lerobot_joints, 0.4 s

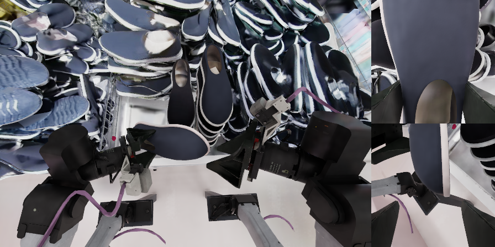R joints -2 60 93 -77 -58 -2, 162 -92 400, 40 84 -36, 62 -54 -57, 69. L joints -11 53 67 -47 56 72, 218 65 336, 31 -90 -31, -75 -3 -66, 57. Camera 109 -5 764, 35 -4 -94, -5 -100 3
{"right_j1.pos": -1.7, "right_j2.pos": 60.4, "right_j3.pos": 92.8, "right_j4.pos": -76.5, "right_j5.pos": -58.4, "right_j6.pos": -2.2, "right_grip.pos": 80, "left_j1.pos": -10.6, "left_j2.pos": 53.2, "left_j3.pos": 66.5, "left_j4.pos": -46.8, "left_j5.pos": 55.7, "left_j6.pos": 72.4, "left_grip.pos": 65}

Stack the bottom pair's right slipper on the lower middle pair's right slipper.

{"right_j1.pos": 11.1, "right_j2.pos": 57.3, "right_j3.pos": 85.0, "right_j4.pos": -60.5, "right_j5.pos": -48.0, "right_j6.pos": 7.8, "right_grip.pos": 87, "left_j1.pos": -10.6, "left_j2.pos": 53.2, "left_j3.pos": 66.5, "left_j4.pos": -46.9, "left_j5.pos": 55.8, "left_j6.pos": 72.6, "left_grip.pos": 48}
